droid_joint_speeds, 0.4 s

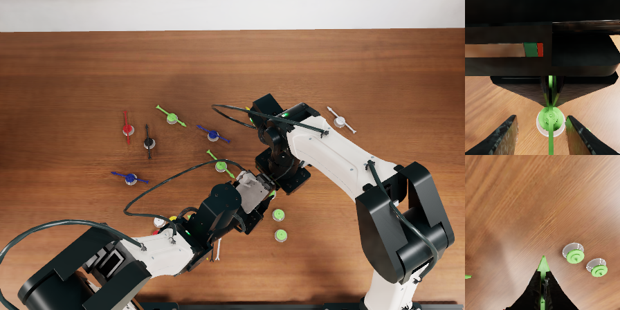R joints 30 111 78 -62 -5 81, 279 -63 71, -11 4 -99, -76 -64 6, 3. L joints -45 92 22 39 2 2, 260 -30 79, 57 -65 -51, -75 -66 0, 39. Camera 9 28 897, 38 1 -92, 0 -100 -1

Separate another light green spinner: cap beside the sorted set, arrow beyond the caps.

[-0.01, 0.01, 0.02, -0.02, -0.02, -0.01, 1.00, 0.02, 0.01, 0.01, -0.01, 0.02, 0.01, 0.57]
